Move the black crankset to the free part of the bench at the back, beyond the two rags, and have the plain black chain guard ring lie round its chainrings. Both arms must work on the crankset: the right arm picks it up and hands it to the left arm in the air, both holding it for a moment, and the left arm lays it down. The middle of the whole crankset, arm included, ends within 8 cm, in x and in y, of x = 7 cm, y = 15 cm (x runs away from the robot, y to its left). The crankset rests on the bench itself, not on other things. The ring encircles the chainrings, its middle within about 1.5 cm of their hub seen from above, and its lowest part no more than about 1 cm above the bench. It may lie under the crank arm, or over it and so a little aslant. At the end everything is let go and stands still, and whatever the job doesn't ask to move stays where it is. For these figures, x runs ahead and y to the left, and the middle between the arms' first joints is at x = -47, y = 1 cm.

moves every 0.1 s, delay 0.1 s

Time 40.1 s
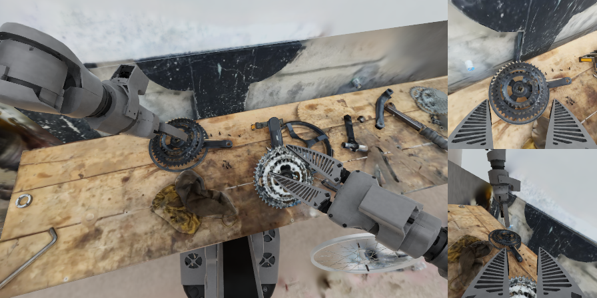C563 R533598290431533565554463576060e620577154 L462623321518593532597490476119e396515237

hold
hold
hold
hold
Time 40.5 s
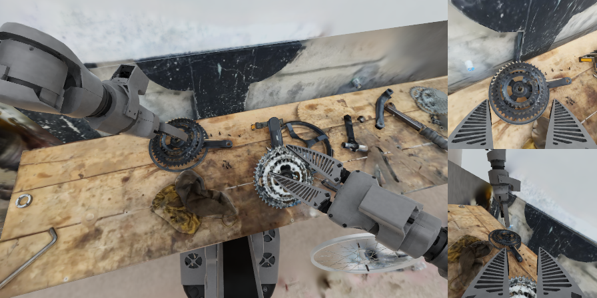C563 R533598290431533565554463576060e620577154 L462623321518593532597490476119e396515237

hold
hold
hold
hold
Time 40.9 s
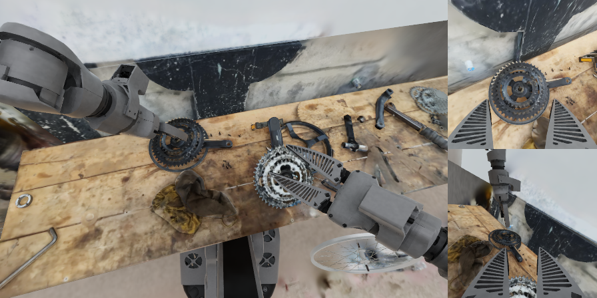C563 R533598290431533565554463576060e620577154 L462623321518593532597490476119e396515237

done
